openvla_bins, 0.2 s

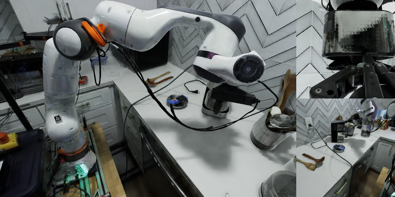R 359 -102 672, 34 -9 94, -93 -21 31, 0. Camera 579, -2 -81 -58

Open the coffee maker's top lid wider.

133 99 124 128 128 128 1
